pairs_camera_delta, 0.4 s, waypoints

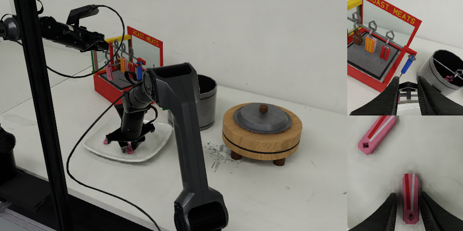R -138 94 1220, -18 61 77, 89 -22 39, 26. L -221 -214 1243, 58 9 81, 81 -4 -58, 21. Camera 711, 0 -87 -50

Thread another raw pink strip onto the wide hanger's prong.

R: position x=-2 y=-6 z=+8 rotation rx=+1.2 ry=+0.1 rz=+0.8 grip=-6 | L: grip=-21
